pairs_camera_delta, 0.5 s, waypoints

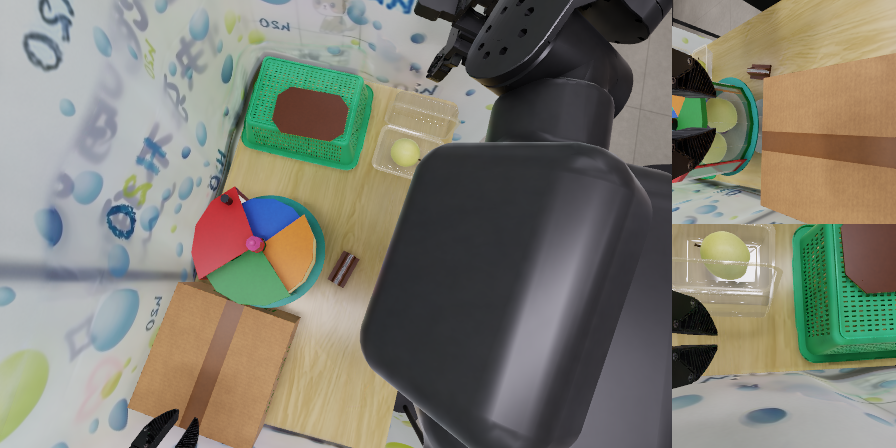R 233 -359 841, -20 10 97, 30 -94 16, 8. L -242 314 551, 25 -38 89, -93 -34 12, 27. Camera 973, 0 -16 -99

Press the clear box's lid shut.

R: position x=+0 y=+2 z=+5 rotation rx=+0.1 ry=+0.0 rz=+0.0 grip=-8 | L: position x=+0 y=+0 z=+0 rotation rx=+0.0 ry=+0.0 rz=-0.1 grip=+1
